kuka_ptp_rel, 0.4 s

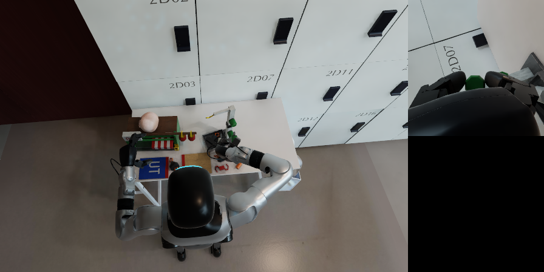R joints -67 -68 83 -18 -105 -37 7, 337 -183 121, 82 -53 -21, -2 35 -94, 25, tips -15 69 127, -16 102 124, -50 44 58. L joints 2 35 3 -7 9 -3 5, 318 192 155, 46 -75 -48, 82 15 55, 95, tips 19 29 122, 20 140 131, 46 41 54. Camera -126 -34 1085, 46 -1 -89, -7 -100 -2

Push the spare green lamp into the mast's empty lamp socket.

R: PTP_REL {A1 -8.71, A2 3.98, A3 9.02, A4 2.80, A5 -1.12, A6 -2.60, A7 -1.63}
R: GRIP(0.0)
